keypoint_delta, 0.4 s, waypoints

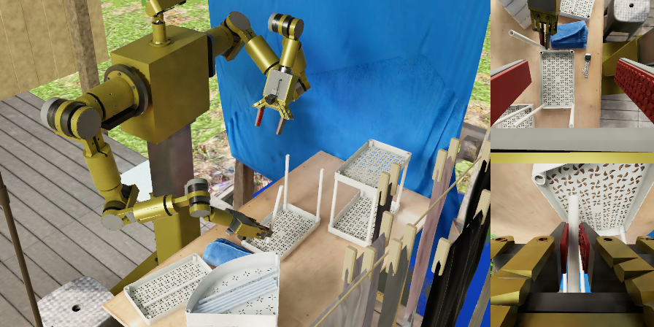R 74 1281 1458, 60 65 47, -58 -5 81, 11. L 77 984 1641, -26 91 -34, -78 1 62, 80. Camera 1401, 0 56 83, 100 0 0

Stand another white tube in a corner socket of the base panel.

R497533484527467495544469480 L500502501494500503501501497
